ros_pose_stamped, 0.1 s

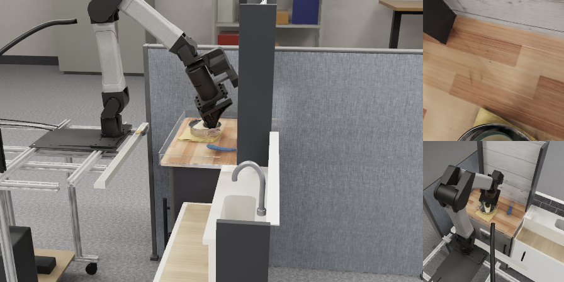R 286 64 38, 38 34 -86, 32 -92 -22, 53. Camera 474 -1363 513, -12 93 -35, 99 13 0
pose: {position: {x: 0.2857, y: 0.0641, z: 0.0381}, orientation: {x: -0.955, y: -0.134, z: -0.219, w: 0.147}}
gripper: {position: 0.0527}

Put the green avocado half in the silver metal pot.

pose: {position: {x: 0.2826, y: 0.0512, z: 0.0700}, orientation: {x: -0.955, y: -0.135, z: -0.227, w: 0.136}}
gripper: {position: 0.0538}
